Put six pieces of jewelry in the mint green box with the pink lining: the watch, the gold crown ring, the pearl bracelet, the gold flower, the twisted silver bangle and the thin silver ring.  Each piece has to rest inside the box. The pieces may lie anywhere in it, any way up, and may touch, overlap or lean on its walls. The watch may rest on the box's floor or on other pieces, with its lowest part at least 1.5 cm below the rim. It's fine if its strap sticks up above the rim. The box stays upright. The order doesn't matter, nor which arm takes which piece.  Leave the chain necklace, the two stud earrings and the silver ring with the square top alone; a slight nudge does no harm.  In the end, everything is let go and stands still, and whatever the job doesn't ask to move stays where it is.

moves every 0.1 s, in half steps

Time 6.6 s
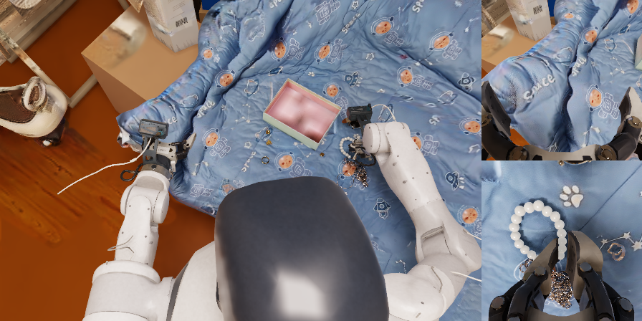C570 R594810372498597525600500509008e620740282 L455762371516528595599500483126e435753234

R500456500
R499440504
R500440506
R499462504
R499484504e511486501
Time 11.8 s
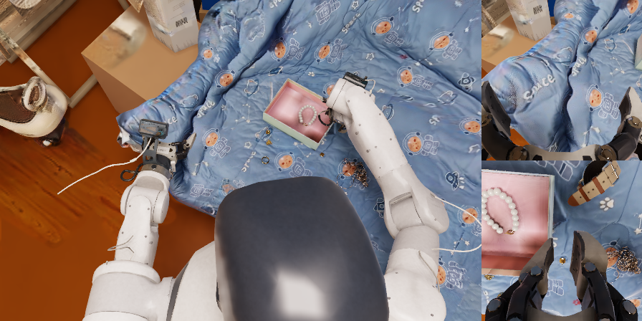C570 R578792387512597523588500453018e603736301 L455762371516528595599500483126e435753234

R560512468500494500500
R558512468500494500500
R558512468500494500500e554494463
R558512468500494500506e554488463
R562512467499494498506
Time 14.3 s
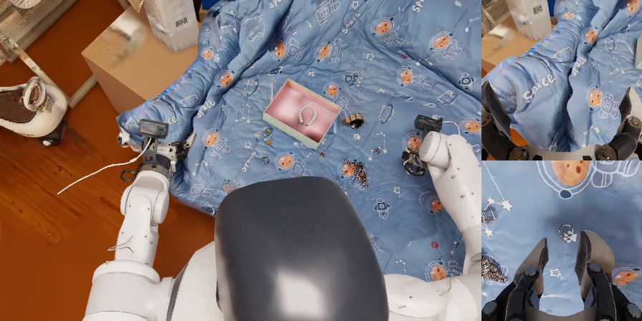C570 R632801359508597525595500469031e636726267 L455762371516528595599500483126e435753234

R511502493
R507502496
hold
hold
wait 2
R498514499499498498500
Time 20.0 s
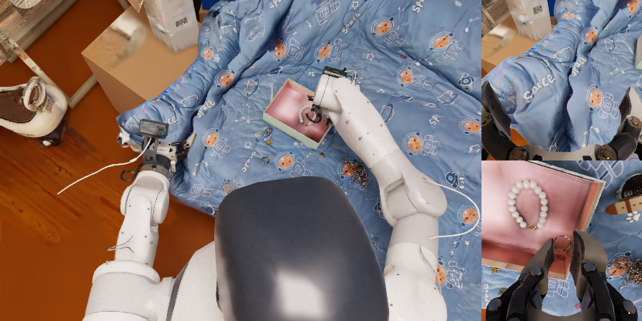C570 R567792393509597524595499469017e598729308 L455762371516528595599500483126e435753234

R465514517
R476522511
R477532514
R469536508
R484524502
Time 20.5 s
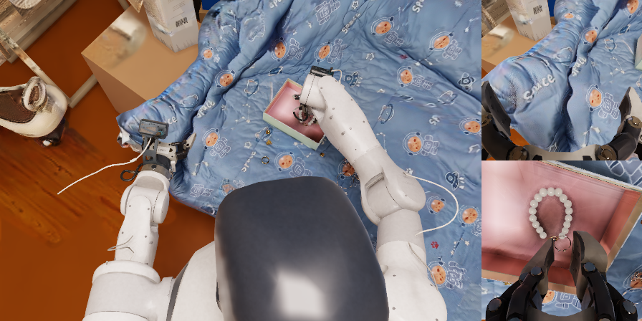C570 R558799397508597525595500469017e588730311 L455762371516528595599500483126e435753234

R492520500
R494522502
R492524500
R492520500
R494516500
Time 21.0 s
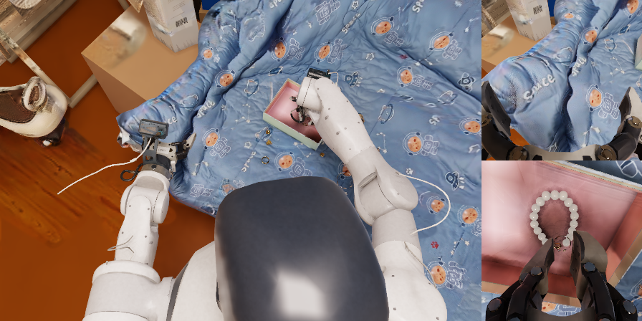C570 R557803398508597525595500469017e584731312 L455762371516528595599500483126e435753234

R494516500
R494516500
R493512498
R495510497501500502514
R498508499501500502512
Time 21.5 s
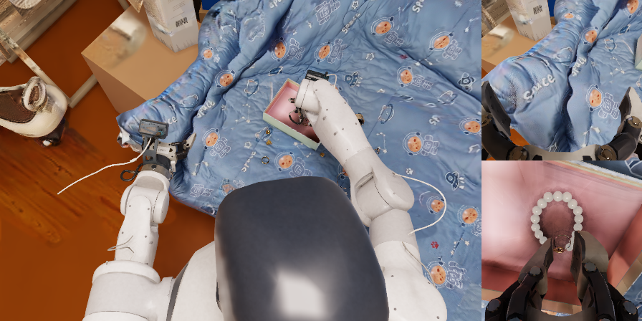C570 R556806398508597525595500469023e582732311 L455762371516528595599500483126e435753234

R498506499500500500509
hold
hold
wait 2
R488480487500494500500
R477458475500488500500
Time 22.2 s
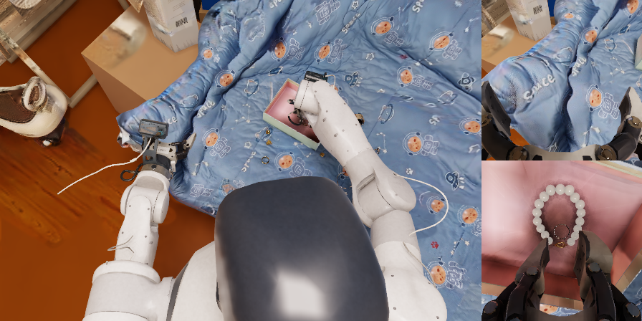C570 R555804396507597525596500471028e584732311 L455762371516528595599500483126e435753234

R464438466500482500500
R457430462500480500500
R455446462502482499500
R456470460504484499500
R455494454502484499500
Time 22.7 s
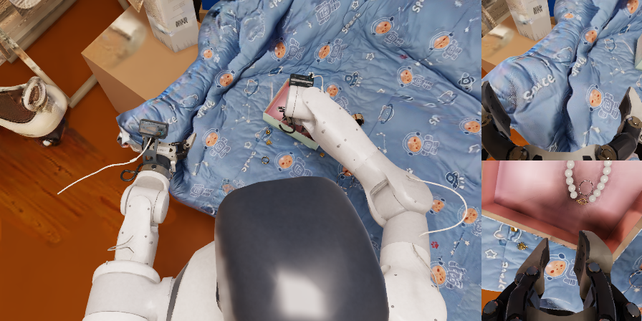C570 R544792386504596526599500485028e592731310 L455762371516528595599500483126e435753234

R454508452500486500500
R456516452498486501500
R456516452498486501500
R456516452499486498500
R456516452499486498500
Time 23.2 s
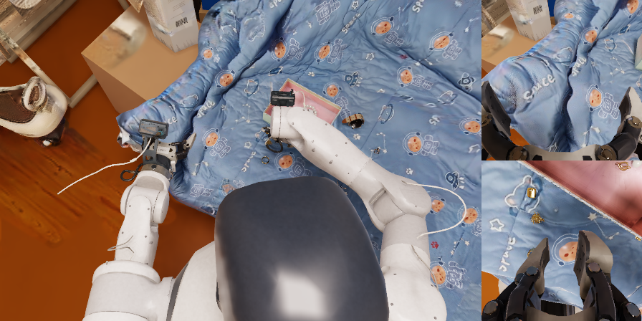C570 R533795375501597526600500497028e592734308 L455762371516528595599500483126e435753234

R471510470500492500500e502496501
R474508474500492500500e503494503
R479504477501492498500
R474506474500492500500
R483506482500494500500
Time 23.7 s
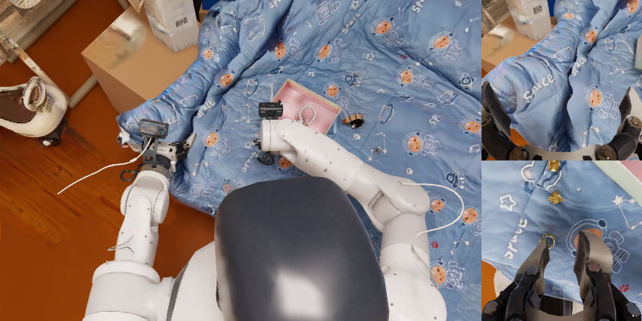C570 R527797368499597526600500503028e592734308 L455762371516528595599500483126e435753234

R485506483500494500509
R485504483500496500509
R486504485500496500506
R486504485
R489502489498496501500
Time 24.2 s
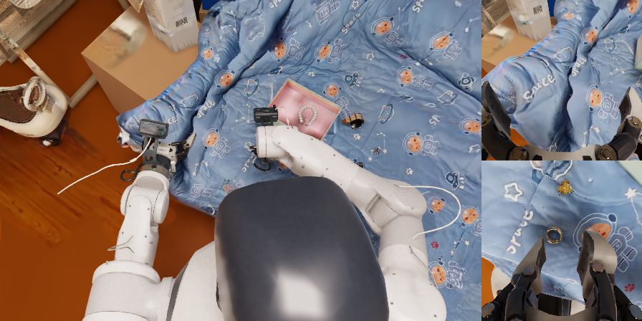C570 R524799365499596527600499506037e591736306 L455762371516528595599500483126e435753234

R486502487
R487502489500496500500
R491502490
R496502493
hold
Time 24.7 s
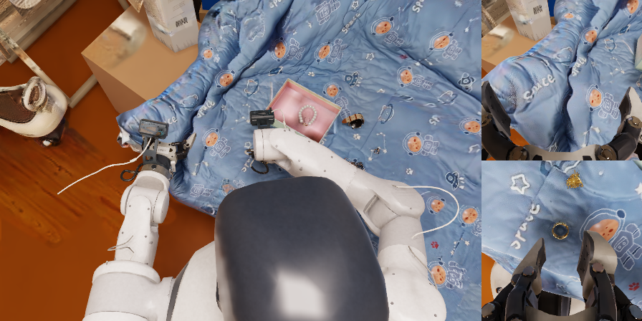C570 R522799363498597526600499508037e590737306 L455762371516528595599500483126e435753234

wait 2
R498516499
R498530499
R497536497
R498534499
R498526499
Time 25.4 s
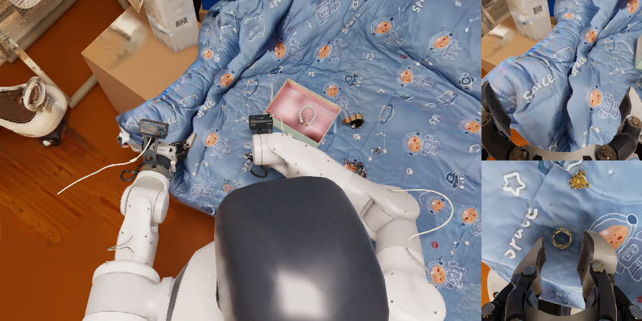C570 R521806363499597526600499509037e589740304 L455762371516528595599500483126e435753234

R498520499
R498514501
R500510500
R500504500499500502473
R498502501499500502473
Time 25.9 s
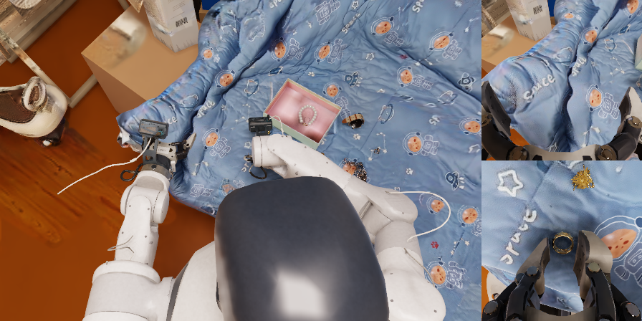C570 R521809363498597526600500509024e588742303 L455762371516528595599500483126e435753234

R501500502500500500482
R502500501500500500491
R502502501500500500491
R501500502500500500491
R502478501
R502456501
R499440504
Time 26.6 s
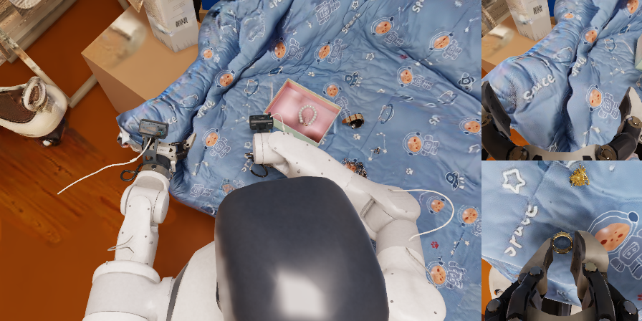C570 R521804362498597525600500509020e589740305 L455762371516528595599500483126e435753234

R497440505
R499464504
R499486504
hold
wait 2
R513492519
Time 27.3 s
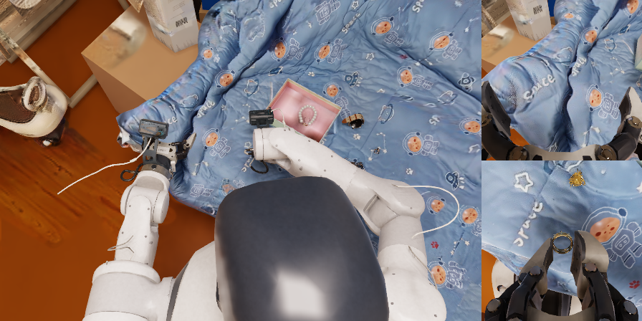C570 R522798363498597525600500509020e590736307 L455762371516528595599500483126e435753234

R529486538
R541480553
R542480555
R542480557
R542482555
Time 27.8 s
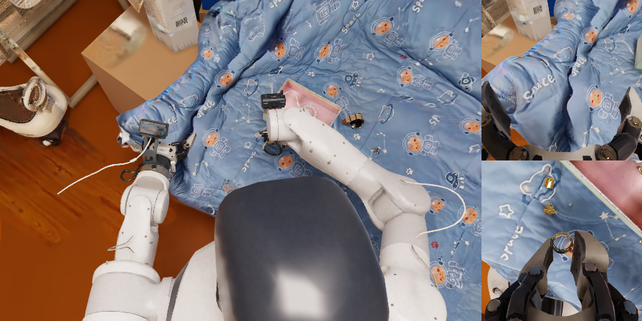C570 R530794374498597525600500510020e592733308 L455762371516528595599500483126e435753234

R544484557
R544488557
R544492557e502470516
R540494556e498468517
R543508555
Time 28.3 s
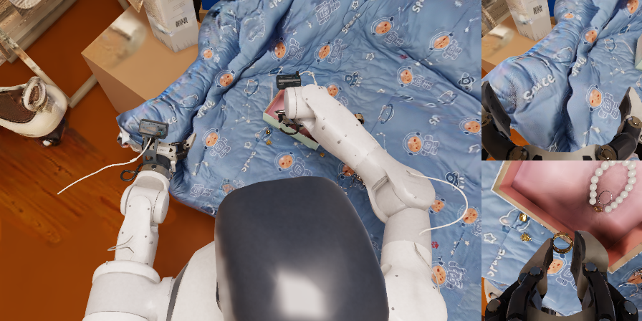C570 R542792389497597526600500509020e592727312 L455762371516528595599500483126e435753234

R538524550
R521518525
R515520519
R512528522
R515532519
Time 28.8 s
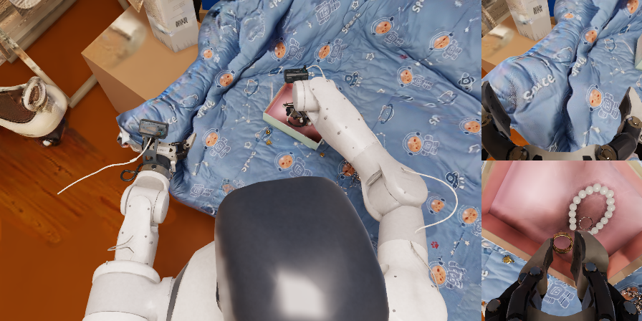C570 R548798397498597526600500509020e588727313 L455762371516528595599500483126e435753234

R506522509
R504518507
R502518508
R503518505
R502514506
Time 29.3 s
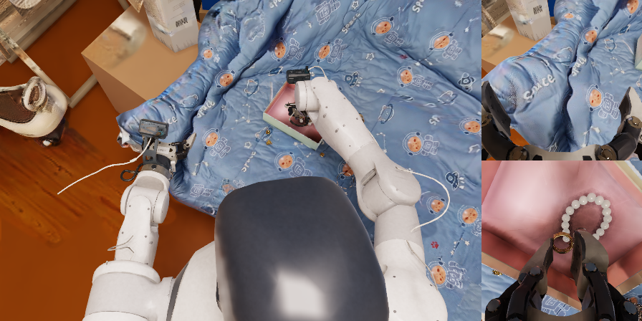C570 R549803399498597526600500509020e585727313 L455762371516528595599500483126e435753234

R502512506
R501512504
R501512504
R499508502
R498506501501500502514
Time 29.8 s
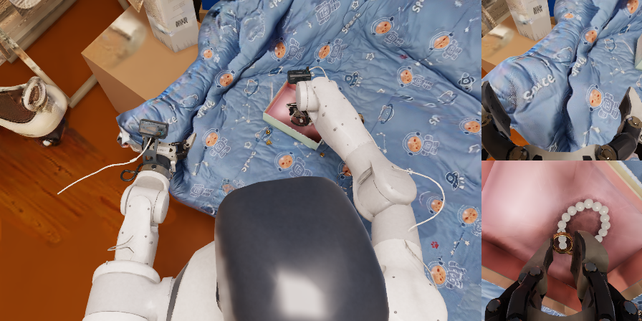C570 R550805400498597526600500509021e583727314 L455762371516528595599500483126e435753234

R496506501501500502512
R498506499500500500508
R498502499
R496502499
R496502499
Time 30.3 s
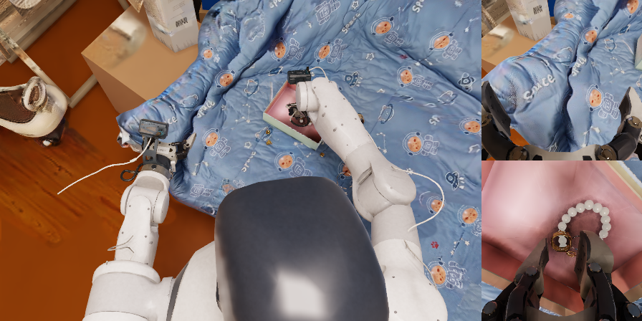C570 R550806400498597526600500509030e582728314 L455762371516528595599500483126e435753234

hold
hold
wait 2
R487476489
R475450478500502500500
R459430470501502502500
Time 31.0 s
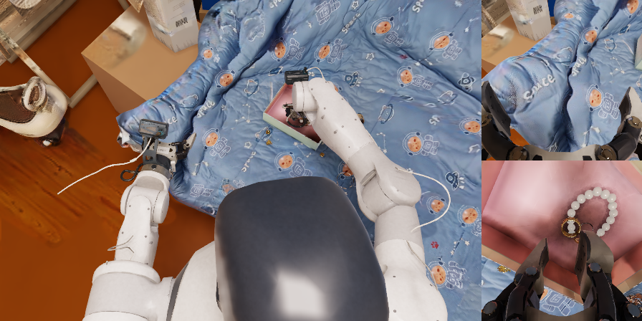C570 R547800396498597525600500507030e585727313 L455762371516528595599500483126e435753234

R451422465
R447440462502502499500
R446460460
R466482474
R467500478
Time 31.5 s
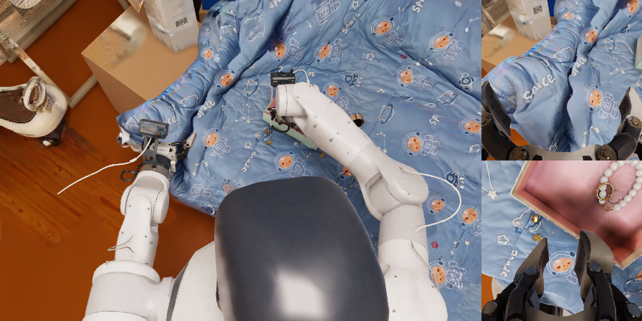C570 R536790388499597526600500505030e588726313 L455762371516528595599500483126e435753234

R461512469500502500500
R468510473e498498501
R476518479e498500501
R484522488502502499500
R478528481
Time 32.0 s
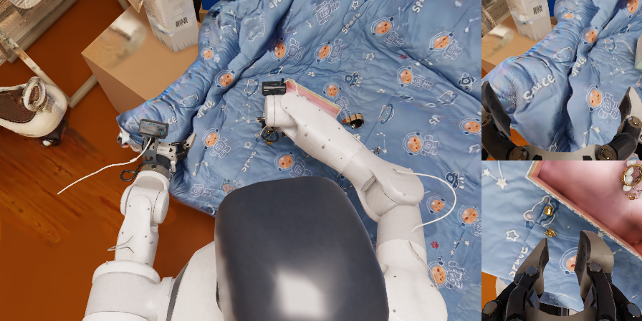C570 R529794383499597526600500504030e587727313 L455762371516528595599500483126e435753234

R483520484
R489516489
R490514492500502500500
R489516490
R492512492
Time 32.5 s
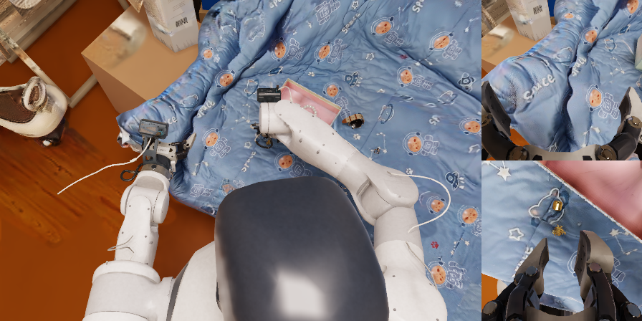C570 R526798380499597526600500503030e585730312 L455762371516528595599500483126e435753234

R494512493
R495512495
R494512493
R497510495
R497504497
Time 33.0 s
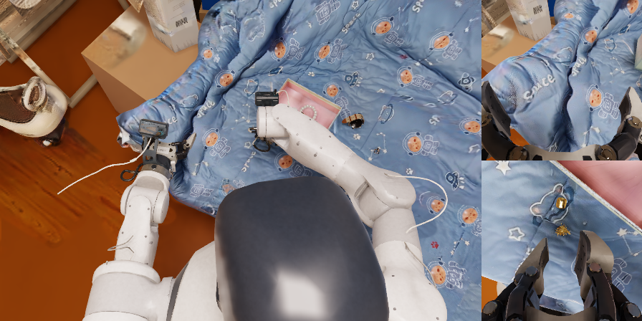C570 R525801379499597526600500503030e584732311 L455762371516528595599500483126e435753234

hold
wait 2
R498504501504486499500
R498510501506472500500
R502514499506466500500
R504514499506466500500
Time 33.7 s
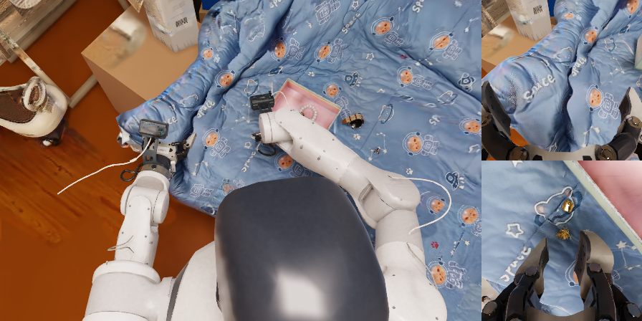C570 R524803379493595529597500523030e587733310 L455762371516528595599500483126e435753234

R503526497504482501500
R503540497
R503536497
R501522498
R500512500
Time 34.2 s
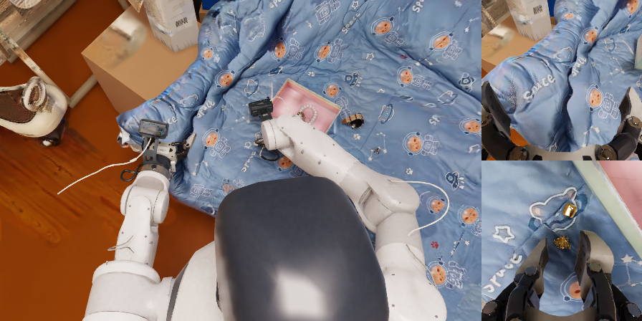C570 R524809379492595530596500527030e587735308 L455762371516528595599500483126e435753234

R500510500
R500506500500500500469
R501506498498500501469
R501506496498500501482
R501504496498500501483
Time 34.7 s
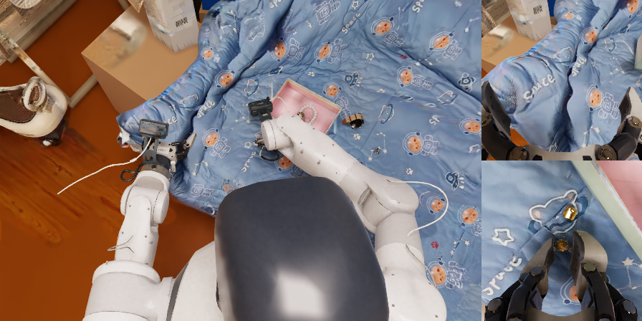C570 R524810379491595530596500528017e587735308 L455762371516528595599500483126e435753234

R501504496498500499483
R501504496498500499483
R501484496
R501466496
R501440504
R502422506
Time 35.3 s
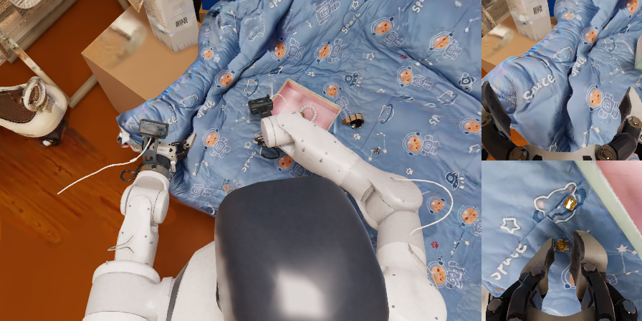C570 R524803378492596528596500528017e588733310 L455762371516528595599500483126e435753234

R500428508
R498438509
R499466504
R502484506
R503496503
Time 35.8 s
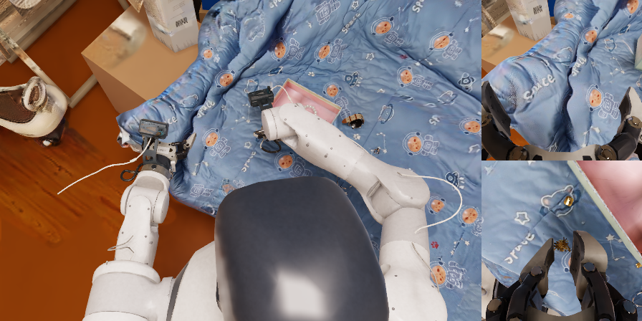C570 R524794379492595529596500528017e591729311 L455762371516528595599500483126e435753234

R502496501
R501496502
R501496502
R501496502
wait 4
R525498510501488502490
R549498520501474502490
R568498530502470499490
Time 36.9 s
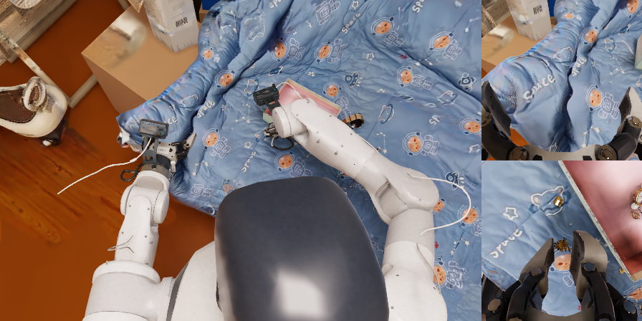C570 R530793381487595528592501540017e595727310 L455762371516528595599500483126e435753234

R568496530502470499490
R570498531500470500490
R570500531500470500490
R568510530500470500490
R565520528500470500490
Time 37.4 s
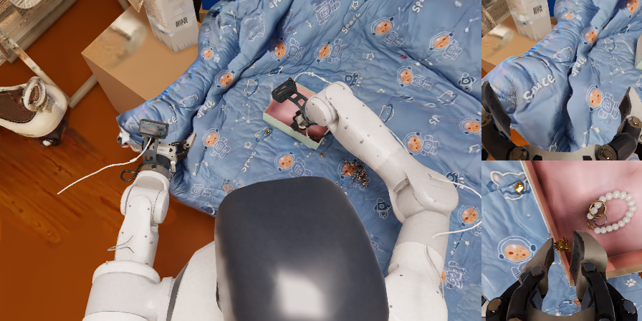C570 R545793387479595523577501564017e603724309 L455762371516528595599500483126e435753234

R541516516499484498490
R532524512499486498490
R526532512500480500490
R534534510499482498490
R520522505499490498490
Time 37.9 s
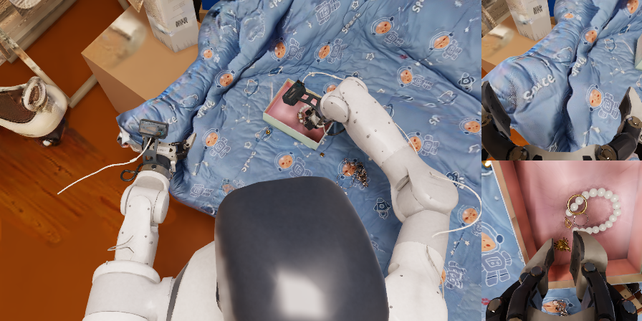C570 R554799391476595519564501577017e603724309 L455762371516528595599500483126e435753234

R511520503500492500490
R507520504500488500490
R511522503499490498490
R509518502499494498490
R507514502500494500490
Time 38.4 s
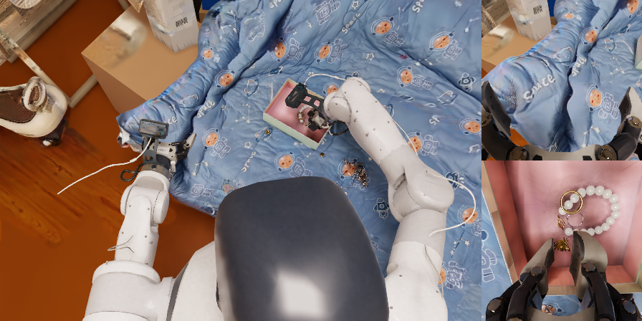C570 R557803392474595518558500582017e601724310 L455762371516528595599500483126e435753234

R506514500500492500490
R508516500499494498490
R504514501499496498490
R500510500500498500514
R499508498500498500512
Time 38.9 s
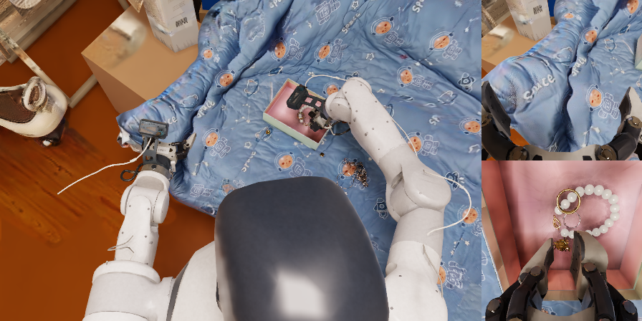C570 R558805393474595517555500584022e599724310 L455762371516528595599500483126e435753234

R499508498498498501509
R501506496
R499504496
R499504498
R499504498
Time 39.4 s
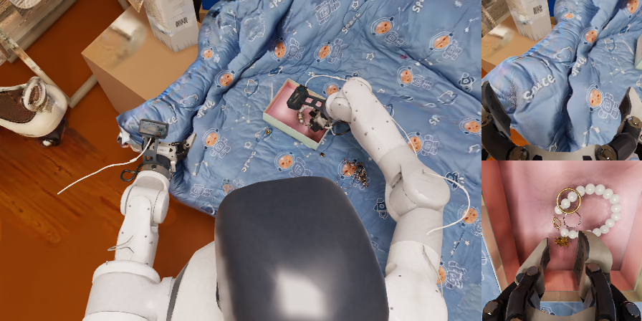C570 R558806393474595517554501584027e599724311 L455762371516528595599500483126e435753234

R499504498
hold
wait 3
R499478498501484498500
R499456498501470498500
R504440501501466498500
